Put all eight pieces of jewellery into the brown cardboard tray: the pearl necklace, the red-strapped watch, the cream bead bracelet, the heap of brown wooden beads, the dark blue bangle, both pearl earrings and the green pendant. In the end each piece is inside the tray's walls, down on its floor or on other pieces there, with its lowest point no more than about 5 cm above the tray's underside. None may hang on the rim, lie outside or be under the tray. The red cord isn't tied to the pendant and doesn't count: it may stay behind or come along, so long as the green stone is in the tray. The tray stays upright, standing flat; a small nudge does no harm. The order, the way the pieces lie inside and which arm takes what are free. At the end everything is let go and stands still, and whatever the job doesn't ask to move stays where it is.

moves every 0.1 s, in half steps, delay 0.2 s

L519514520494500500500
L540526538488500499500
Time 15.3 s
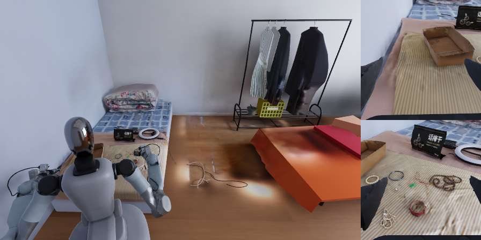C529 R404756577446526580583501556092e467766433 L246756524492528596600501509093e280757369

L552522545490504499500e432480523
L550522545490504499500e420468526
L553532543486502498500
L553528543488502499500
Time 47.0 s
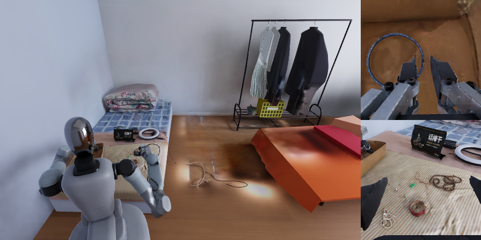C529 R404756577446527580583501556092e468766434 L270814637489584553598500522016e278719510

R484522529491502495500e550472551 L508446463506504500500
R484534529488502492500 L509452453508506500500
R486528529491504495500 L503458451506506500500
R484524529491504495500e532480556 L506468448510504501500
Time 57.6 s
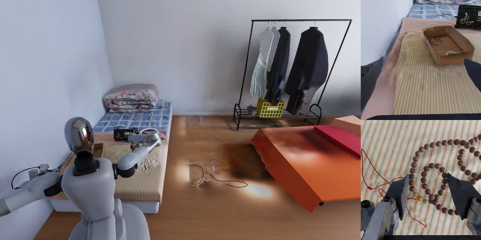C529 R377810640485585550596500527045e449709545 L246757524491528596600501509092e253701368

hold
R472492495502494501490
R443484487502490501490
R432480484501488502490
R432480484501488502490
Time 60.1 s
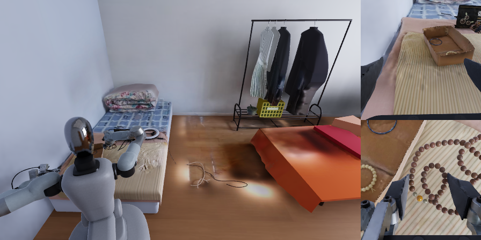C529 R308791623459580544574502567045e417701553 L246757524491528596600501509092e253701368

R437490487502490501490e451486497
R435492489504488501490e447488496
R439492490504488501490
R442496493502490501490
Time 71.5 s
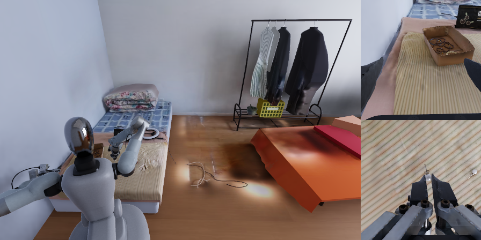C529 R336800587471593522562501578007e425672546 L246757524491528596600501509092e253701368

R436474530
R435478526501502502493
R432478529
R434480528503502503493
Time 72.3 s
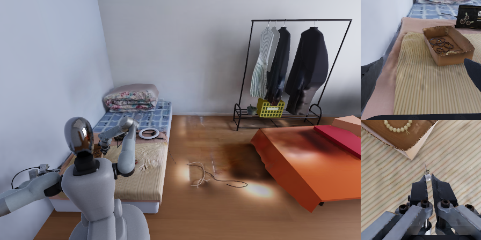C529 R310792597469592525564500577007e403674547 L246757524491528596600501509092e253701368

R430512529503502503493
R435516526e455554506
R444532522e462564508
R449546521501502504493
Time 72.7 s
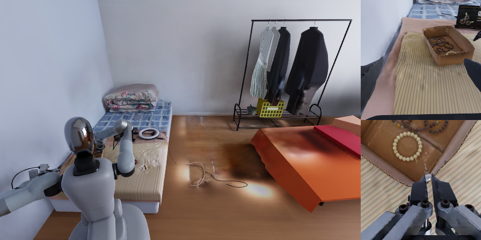C529 R295794602468591527564500577007e391682547 L246757524491528596600501509092e253701368

R458552516
R474530512
R482524512
R484528512
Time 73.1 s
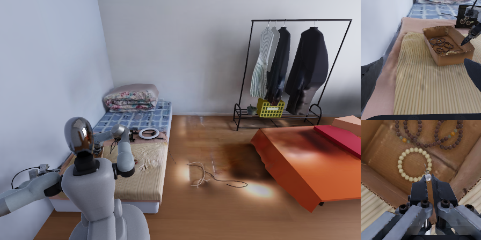C529 R287802605466590527564501577007e384692548 L246757524491528596600501509092e253701368

R486534505e487542501
R486526505
R486518505
R489514503
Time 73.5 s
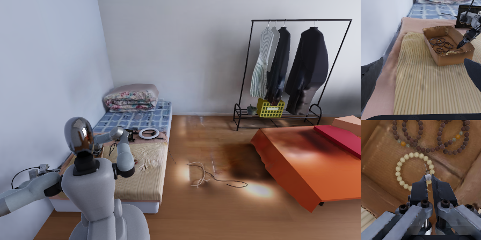C529 R285807607467590528564500577007e382698547 L246757524491528596600501509092e253701368

R491512502
R491512502
R491512502
R492512500
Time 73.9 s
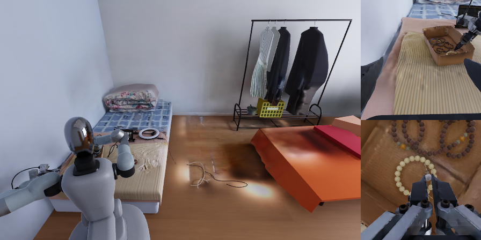C529 R283810608467590528564500577007e382704548 L246757524491528596600501509092e253701368

R496504501500502500514
R498500499500500500513
R496498499500500500510
hold
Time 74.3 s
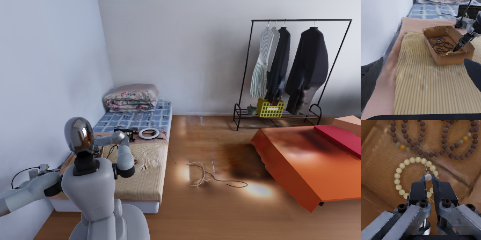C529 R282812608467590528565500576012e382708548 L246757524491528596600501509092e253701368

hold
hold
hold
R513460499
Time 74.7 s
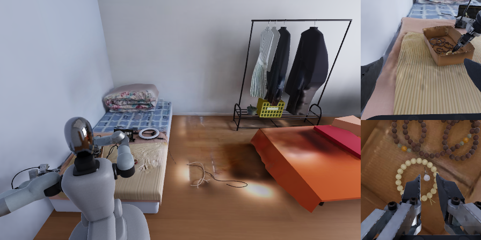C529 R282811608467590528565500576018e382708548 L246757524491528596600501509092e253701368

R525418499
R543398501499506502500
R555410494498512499500
R564448486499512498500
R563472488499510498500
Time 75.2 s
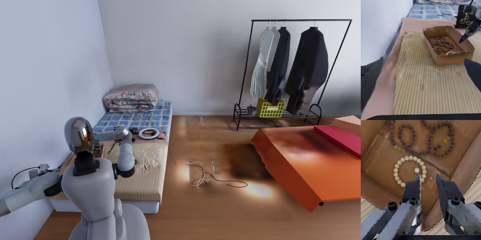C529 R289797608468590529568501573018e391699550 L246757524491528596600501509092e253701368

R564488486496510499500
R565492491498512499500
R569502492498512499500e550470499
R567508489497510497500e542470497
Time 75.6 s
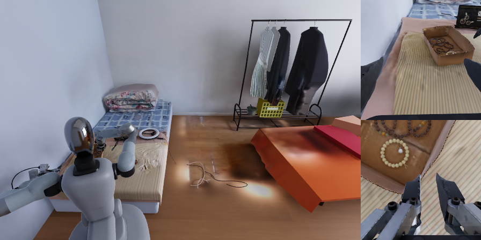C529 R302791606472591530574501567018e403692552 L246757524491528596600501509092e253701368

R571510492499510498500
R571514492499512498500
R569520490497512497500
R563522490496512499505
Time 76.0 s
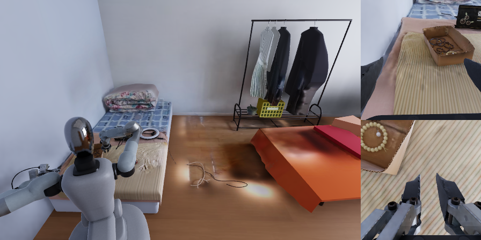C529 R318794605477592531581501559018e413688551 L246757524491528596600501509092e253701368

R564526493498514499505
R564526493499512498500
R563530488497512497500
R565530491497512497500
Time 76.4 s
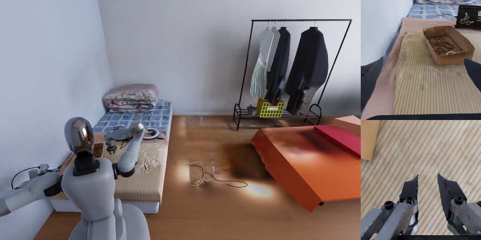C529 R329797604480593532585501552022e421688551 L246757524491528596600501509092e253701368

R561528490496510499500
R538518492498508499500
R529514493
R527514493498504499500
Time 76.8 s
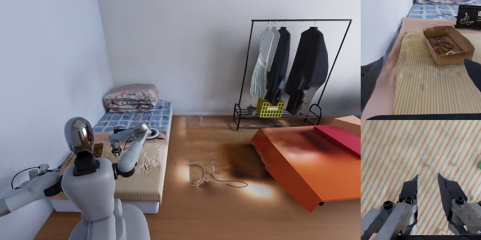C529 R341803603484593532589500545023e429689550 L246757524491528596600501509092e253701368

R532516496498506499500
R526512497
R522510496498502499500
R518508496
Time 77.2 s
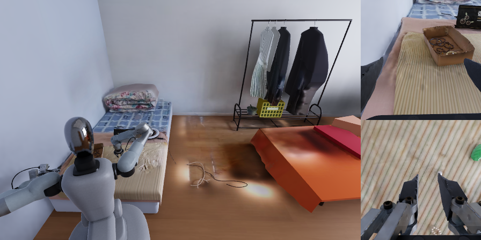C529 R347805602485594532591500542023e432690550 L246757524491528596600501509092e253701368

R514508495498502499500
R516508496
R516508496500504500500
R513506497
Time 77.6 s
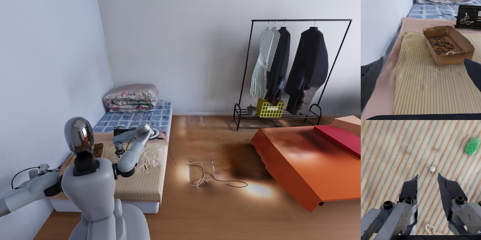C529 R350807602486594531591500541023e434691549 L246757524491528596600501509092e253701368

R507504496
R504502499
hold
hold
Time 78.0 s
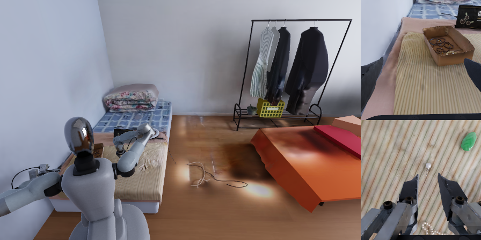C529 R352807602486594531592500540023e435691549 L246757524491528596600501509092e253701368

hold
R499510504
R498520508
R497526512
R497524512
R497524512
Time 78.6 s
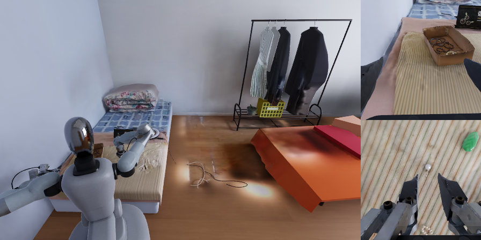C529 R352811603486594531592500540023e434693549 L246757524491528596600501509092e253701368

R497524512
R497524512
R497524512
R498518508500500500486
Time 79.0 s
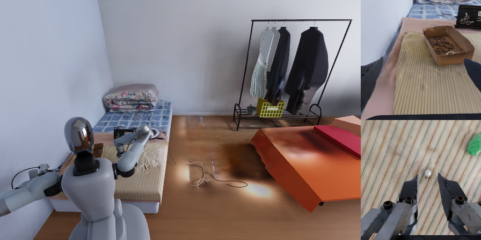C529 R351815605486594531592500540023e432695550 L246757524491528596600501509092e253701368

R499510504500500500486
R498502501500500500480
R498500501500500500488
R499500502500500500493
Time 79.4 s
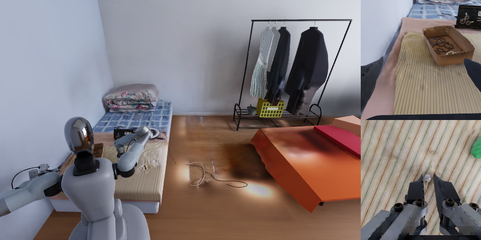C529 R351818605486594531592500540010e431697551 L246757524491528596600501509092e253701368

R499500502500500500493
R498500499500500500493
R498490499
R500480500
R499462502
R499450502
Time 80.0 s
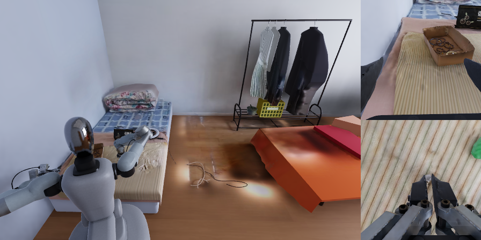C529 R351817605486594531592500540007e431696551 L246757524491528596600501509092e253701368

R498464501
R498486501
hold
hold
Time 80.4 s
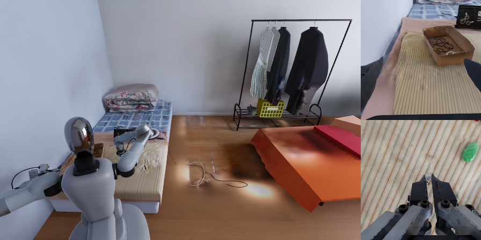C529 R350810606486594531592500540007e432693550 L246757524491528596600501509092e253701368

hold
R475484500500498500493
R449470498502496501493
R435460503506494502493
R438460506503494503493
R438462506503496503493
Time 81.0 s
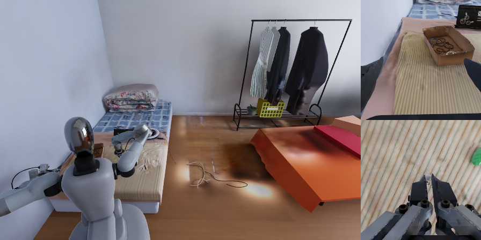C529 R344807605486594531591500542007e428692551 L246757524491528596600501509092e253701368

R440462507506496502493
R437462502504494501493e470504504
R435460503503494503493e470508504
R437466504503496503493
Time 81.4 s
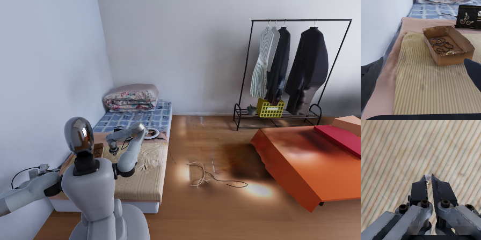C529 R333800605484593533589500545007e421690551 L246757524491528596600501509092e253701368

R437472502503496503493
R433474503503494503493
R435476503
R432484504504496501493e454522502
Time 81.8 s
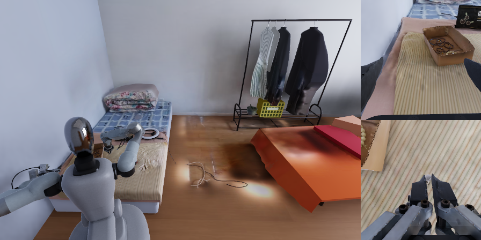C529 R320794605481592534588500548007e414691552 L246757524491528596600501509092e253701368

R428490505504494501493e452530501
R432496498
R433502503503496503493
R431512504503496503493
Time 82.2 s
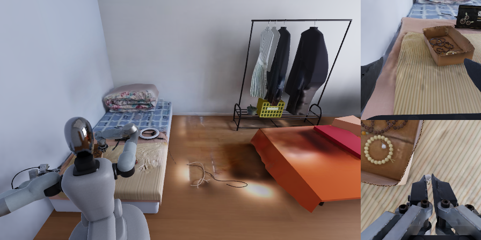C529 R305792605479591535585500552007e403694552 L246757524491528596600501509092e253701368

R438518500501496502493
R448532502e456544494
R457546505502498501493e462552494
R465554499
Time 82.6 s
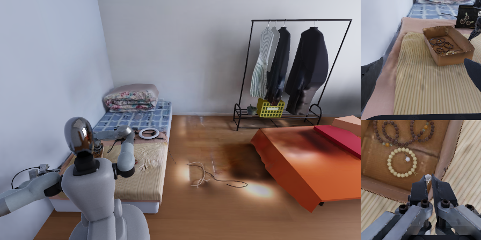C529 R293794605477590536584500555007e393698551 L246757524491528596600501509092e253701368

R479530501
R488524505
R490528506
R490532499
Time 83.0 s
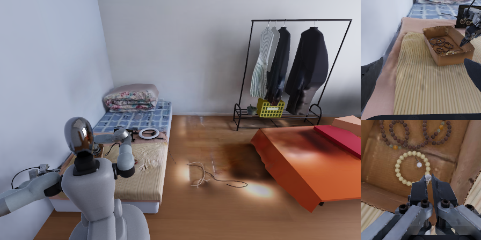C529 R287803605476590536583500555007e387706550 L246757524491528596600501509092e253701368

R493526502
R495518505
R495516503
R494514500
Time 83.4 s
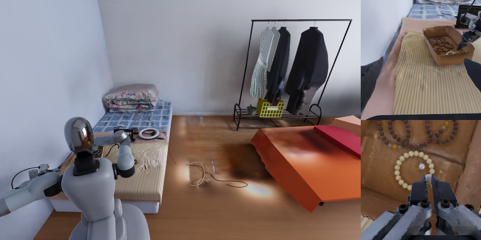C529 R286808605476590535583500555007e384709549 L246757524491528596600501509092e253701368

R496514501
R495514503
R495510503
R498504501502500501514
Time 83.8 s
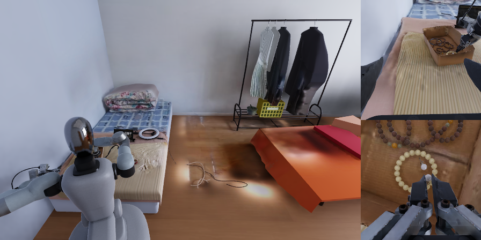C529 R285811605476590536583500555007e383711548 L246757524491528596600501509092e253701368

R498498501502498501513
R500498500500498500511
hold
hold
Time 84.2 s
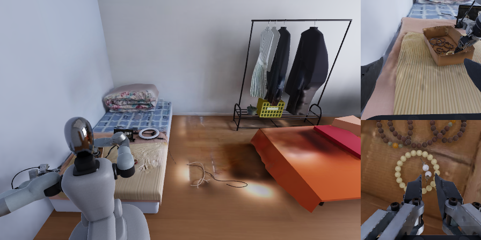C529 R284812605476590536583500556018e382712548 L246757524491528596600501509092e253701368

hold
hold
hold
hold
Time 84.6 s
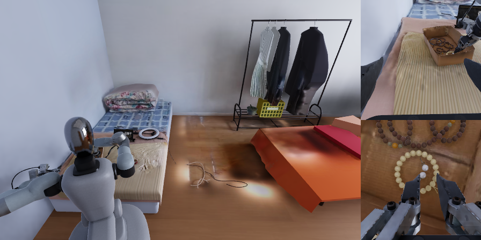C529 R285812605476590536583500556019e383711548 L246757524491528596600501509092e253701368

R504458501
R508416500
R523398506501506502500
R540410505499512502500
R557448503498512499500
R561472506500510500500e563500513
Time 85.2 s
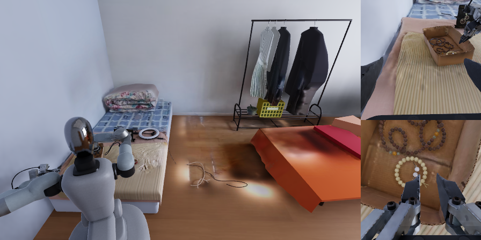C529 R289797607477590536585500553019e389704550 L246757524491528596600501509092e253701368

R562490502498510499500e561512512
R558498499496510501500
R562502502498510501500
R563502505498512499500
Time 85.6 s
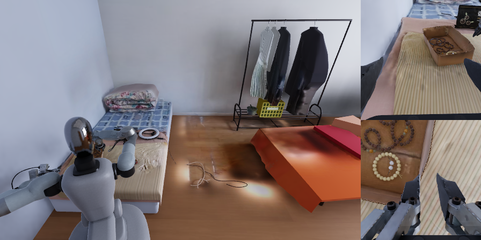C529 R304791609481591537590500544019e402701552 L246757524491528596600501509092e253701368

R565506505498512499508
R565510505498510499508e555518503
R567514506498510499506e554522500
R560520502498510501507
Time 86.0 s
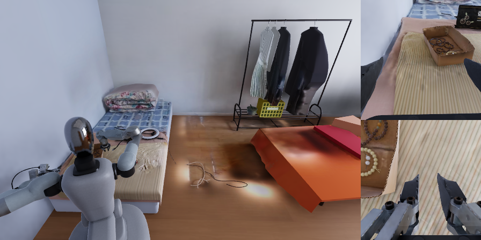C529 R316792611484591538593500537023e411701553 L246757524491528596600501509092e253701368

R562522502498512499506
R561524504498512499500
R561526504498510499506
R565528505498512499505
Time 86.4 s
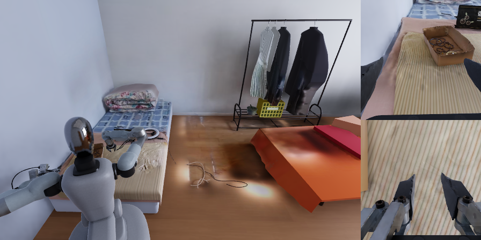C529 R329795612488592538596501529031e421704553 L246757524491528596600501509092e253701368

R563526505498512499500e543528493
R564526503496510499500e544530491
R560526502496510499500
R557522505498510499500
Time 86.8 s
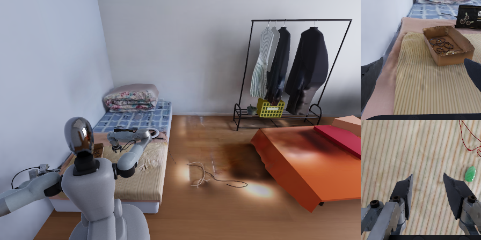C529 R343800614491592538598501521036e430707551 L246757524491528596600501509092e253701368

R533516501500506500500
R529514502500506500500
R525514499
R531514502498504499500
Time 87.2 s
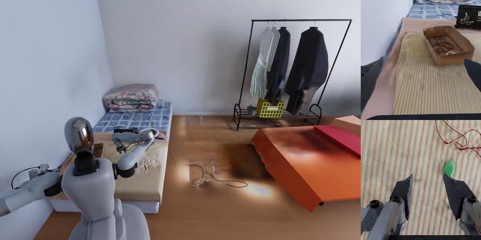C529 R352803615494592538599500515036e436709550 L246757524491528596600501509092e253701368

R523512500
R516510500498502499500
R516510500
R515508500500502500500
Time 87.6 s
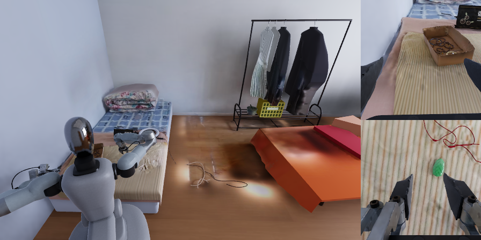C529 R358805616495593537599500513036e440710549 L246757524491528596600501509092e253701368

R516508500
R513508497500502500500
R511508499
R505506497
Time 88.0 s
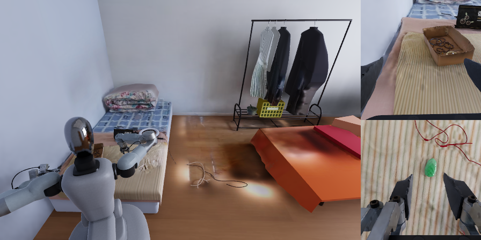C529 R361806617495593538599500511036e441710548 L246757524491528596600501509092e253701368

R501504498
hold
hold
hold
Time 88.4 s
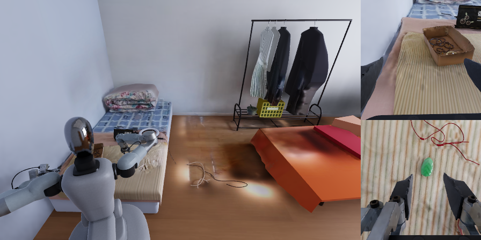C529 R362807616496593538599500511036e442711548 L246757524491528596600501509092e253701368

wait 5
R501510502
R500520506498502499500
R502526509
R501526511
R504526509
R502526509
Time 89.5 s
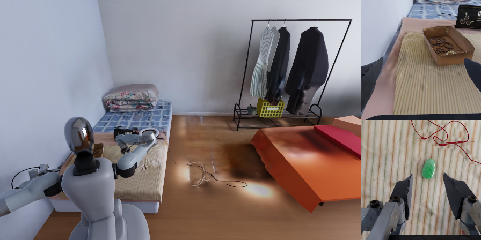C529 R361811618496593537599501510036e440712549 L246757524491528596600501509092e253701368

R502524509
R502524509
R502516507500502500492
R501508502500502500492
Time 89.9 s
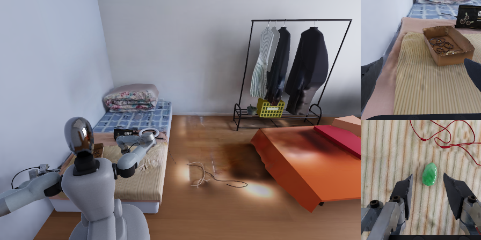C529 R361816620496593537599500510036e438714549 L246757524491528596600501509092e253701368

R501502502500500500483
R502502501500500500487
R502502501500500500474
R502502501500500500479
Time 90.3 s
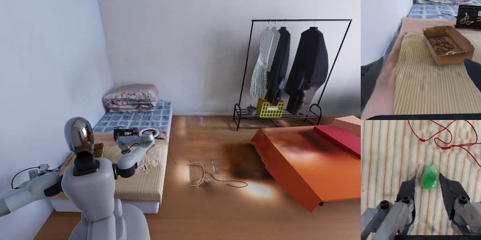C529 R361817620496593537600501510023e437715549 L246757524491528596600501509092e253701368

R502500501500500500482
R502500501500500500482
R502500501500500500482
R502490501
R502480499
R500462500
